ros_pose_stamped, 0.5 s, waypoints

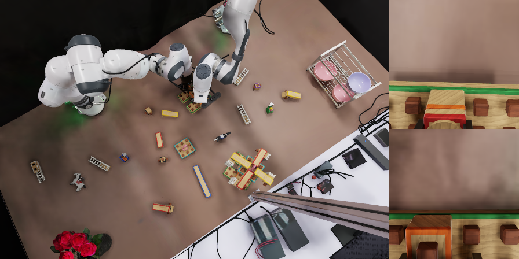R 245 36 48, 27 4 -96, -11 99 1, 49. L 346 37 92, 0 -3 -100, 11 -99 3, 31. Camera 724 -233 1329, -19 12 -97, 53 85 0
right_pose: {position: {x: 0.2451, y: 0.0365, z: 0.0484}, orientation: {x: -0.054, y: 0.989, z: 0.014, w: 0.140}}
right_gripper: {position: 0.0491}
left_pose: {position: {x: 0.3461, y: 0.0370, z: 0.0922}, orientation: {x: 0.998, y: 0.057, z: -0.002, w: 0.013}}
left_gripper: {position: 0.0308}

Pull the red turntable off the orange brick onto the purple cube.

right_pose: {position: {x: 0.2470, y: 0.0319, z: 0.0671}, orientation: {x: -0.050, y: 0.985, z: 0.006, w: 0.162}}
right_gripper: {position: 0.0494}
left_pose: {position: {x: 0.3456, y: 0.0407, z: 0.0635}, orientation: {x: 0.998, y: 0.054, z: -0.003, w: 0.007}}
left_gripper: {position: 0.0485}
